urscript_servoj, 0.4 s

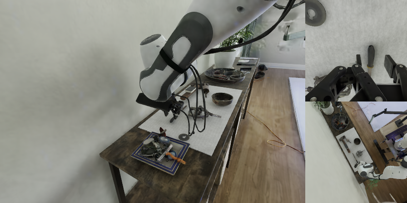R joints 38 56 -46 -100 27 139 79, 650 -96 44, -3 -32 -95, 100 -7 -1, 42. Camera 384 427 408, 50 -74 -45, -84 -53 -7
servoj([0.6677, 0.9702, -0.8104, -1.7513, 0.4763, 2.4242, 1.3738])
rq_move(132)

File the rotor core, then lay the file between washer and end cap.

servoj([0.6444, 1.0339, -0.7901, -1.7206, 0.4880, 2.4519, 1.3815])
